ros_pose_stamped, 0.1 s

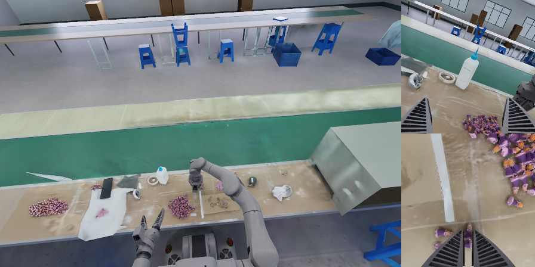R 597 -13 21, 14 2 -99, 11 99 3, 13. L 357 248 209, 93 -3 -35, 10 -93 34, 119. Camera -69 -30 1291, 70 -4 -72, -9 -100 -3
right_pose: {position: {x: 0.5968, y: -0.0129, z: 0.0214}, orientation: {x: 0.054, y: 0.996, z: 0.012, w: 0.069}}
right_gripper: {position: 0.0127}
left_pose: {position: {x: 0.3566, y: 0.2475, z: 0.2092}, orientation: {x: 0.810, y: 0.141, z: 0.557, w: 0.115}}
left_gripper: {position: 0.1192}

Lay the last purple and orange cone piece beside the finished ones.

right_pose: {position: {x: 0.5962, y: -0.0119, z: 0.0229}, orientation: {x: 0.058, y: 0.996, z: 0.015, w: 0.072}}
right_gripper: {position: 0.0240}
left_gripper: {position: 0.1198}
